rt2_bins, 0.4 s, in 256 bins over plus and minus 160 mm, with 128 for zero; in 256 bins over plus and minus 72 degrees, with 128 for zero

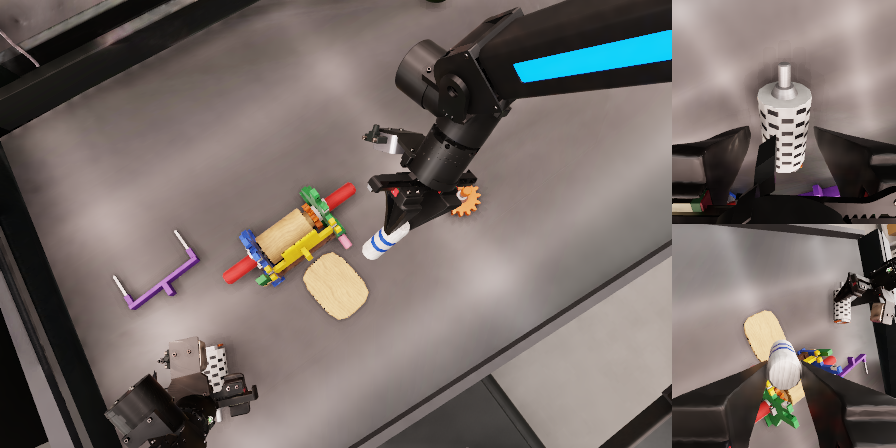R 337 -102 218, -24 62 -74, 32 77 55, 27. L 321 258 41, 24 -10 -97, 41 91 0, 62. Camera 298 22 767, 16 -11 -98, -58 -81 -1

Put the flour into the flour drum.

0 128 128 128 128 128 128 255 130 127 117 128 128 128 62
